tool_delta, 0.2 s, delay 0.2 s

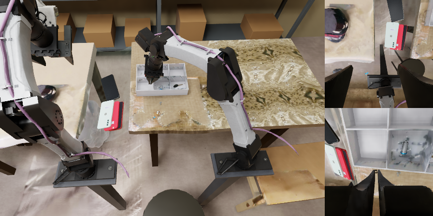R -45 688 602, -20 93 31, 98 20 3, 5. L -340 473 498, -5 88 47, 100 1 8, 87. Camera 777, 1 83 55, 100 -1 0

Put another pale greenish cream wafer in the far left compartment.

R562481505513517474495 L500500500500500500501
